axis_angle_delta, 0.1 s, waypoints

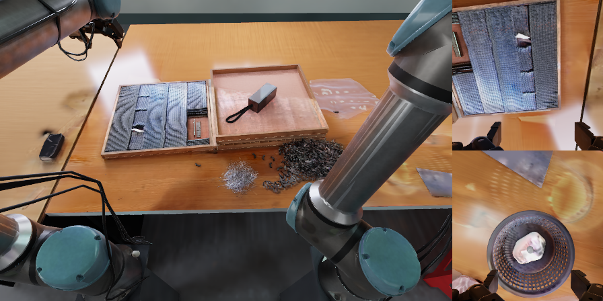R 508 -625 174, 0 0 -100, -34 94 0, 87. L 580 383 321, 34 -1 -94, 0 100 -1, 87. Camera -119 1 728, 60 2 -80, 1 -100 -1

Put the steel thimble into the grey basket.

right position: 0.0 0.1 -0.2; rotation: 0.66 0.49 0.57 0.3; gripper: 8.7
left position: 0.0 0.1 0.0; rotation: 0.40 0.46 -0.79 0.7; gripper: 8.8
